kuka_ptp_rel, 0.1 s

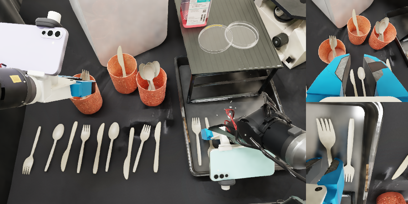R joints 23 74 -31 -3 36 -18, 244 -183 15, 29 10 -95, 1 99 11, 22. L joints -16 65 -71 -4 65 136, 313 144 240, 53 -25 -81, -33 -94 8, 23. Camera 3 -7 715, 46 -1 -89, -7 -100 -3

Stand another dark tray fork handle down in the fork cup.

R: PTP_REL {A1 -0.33, A2 -0.11, A3 0.57, A4 0.37, A5 -0.55, A6 -0.37}
R: GRIP(16.4)
L: PTP_REL {A1 -0.43, A2 1.12, A3 0.07, A4 -1.79, A5 -1.25, A6 -2.12}
L: GRIP(23.3)
